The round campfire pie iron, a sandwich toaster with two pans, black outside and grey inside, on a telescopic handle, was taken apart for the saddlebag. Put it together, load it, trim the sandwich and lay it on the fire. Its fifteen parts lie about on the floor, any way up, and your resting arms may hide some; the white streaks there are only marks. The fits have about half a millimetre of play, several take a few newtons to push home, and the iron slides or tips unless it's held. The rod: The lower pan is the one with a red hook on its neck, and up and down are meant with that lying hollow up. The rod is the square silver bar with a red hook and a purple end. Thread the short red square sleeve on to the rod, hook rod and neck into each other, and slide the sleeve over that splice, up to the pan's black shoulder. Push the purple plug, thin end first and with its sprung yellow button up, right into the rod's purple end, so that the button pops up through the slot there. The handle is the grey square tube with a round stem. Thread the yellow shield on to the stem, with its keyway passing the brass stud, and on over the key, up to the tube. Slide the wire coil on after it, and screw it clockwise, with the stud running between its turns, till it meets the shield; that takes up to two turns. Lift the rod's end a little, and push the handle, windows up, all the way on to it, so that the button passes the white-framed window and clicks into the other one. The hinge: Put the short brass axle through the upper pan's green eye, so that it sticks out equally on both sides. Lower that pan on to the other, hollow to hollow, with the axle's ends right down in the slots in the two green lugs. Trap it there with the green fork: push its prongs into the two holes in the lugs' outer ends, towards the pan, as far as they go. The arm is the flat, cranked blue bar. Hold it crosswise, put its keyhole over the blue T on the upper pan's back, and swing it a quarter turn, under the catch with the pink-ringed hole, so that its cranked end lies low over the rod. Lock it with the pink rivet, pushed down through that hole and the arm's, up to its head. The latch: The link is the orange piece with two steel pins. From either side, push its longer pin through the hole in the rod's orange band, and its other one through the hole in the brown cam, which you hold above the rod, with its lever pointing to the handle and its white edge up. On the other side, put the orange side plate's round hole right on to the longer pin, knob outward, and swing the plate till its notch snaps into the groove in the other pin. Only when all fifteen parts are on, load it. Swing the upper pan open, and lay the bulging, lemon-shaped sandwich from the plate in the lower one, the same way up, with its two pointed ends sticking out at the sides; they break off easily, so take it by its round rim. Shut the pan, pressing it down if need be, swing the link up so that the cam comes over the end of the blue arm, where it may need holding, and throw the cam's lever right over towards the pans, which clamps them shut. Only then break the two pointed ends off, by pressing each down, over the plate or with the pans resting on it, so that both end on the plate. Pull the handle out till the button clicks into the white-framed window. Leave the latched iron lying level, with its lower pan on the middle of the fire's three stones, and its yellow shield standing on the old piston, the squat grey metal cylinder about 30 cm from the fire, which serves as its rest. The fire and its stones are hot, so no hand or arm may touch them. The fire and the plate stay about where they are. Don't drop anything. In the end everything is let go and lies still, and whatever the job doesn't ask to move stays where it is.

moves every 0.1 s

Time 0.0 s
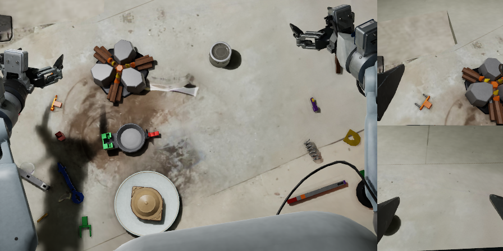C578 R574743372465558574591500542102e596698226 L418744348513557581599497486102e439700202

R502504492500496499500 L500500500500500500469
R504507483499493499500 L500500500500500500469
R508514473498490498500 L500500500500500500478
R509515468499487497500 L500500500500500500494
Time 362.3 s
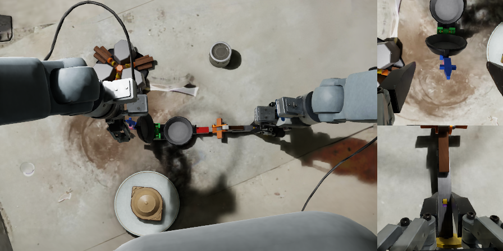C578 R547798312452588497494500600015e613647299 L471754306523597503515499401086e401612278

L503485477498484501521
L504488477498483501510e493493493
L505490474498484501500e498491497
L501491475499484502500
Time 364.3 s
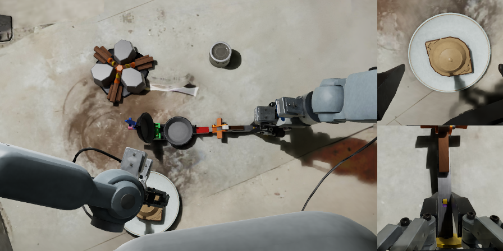C578 R547798312452588497494500600015e613647299 L477770264504600508597498478101e402640274

L500521485499490502500
L500518490499493501500
L500519493500492501500
L499520491499492501500
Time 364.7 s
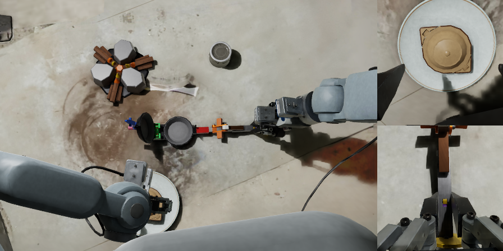C578 R547798312452588497494500600015e613647299 L478778260502600507599499490101e405649273

L499516492499494501500
L499509498500497501500
L500508500
L499509502
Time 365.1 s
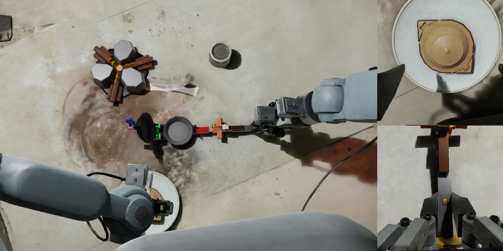C578 R547798312452588497494500600015e613647299 L478782258501600507600500493101e406653272

L499509501
L499508502
L499508502
L499509502
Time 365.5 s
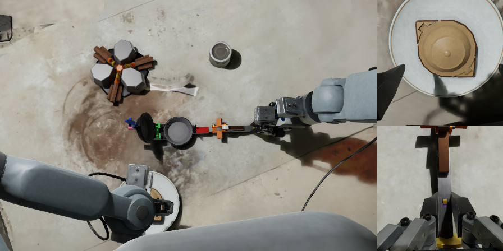C578 R547798312452588497494500600015e613647299 L478785258501600507600500494101e407655272

L499508501
L499505501
L499502501
hold
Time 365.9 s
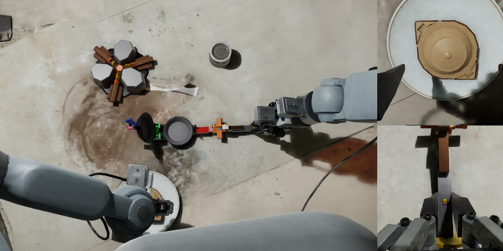C578 R547798312452588497494500600015e613647299 L478786258500600507600500494101e408656272

hold
L499508501
L498516502
L497512501
L497510501
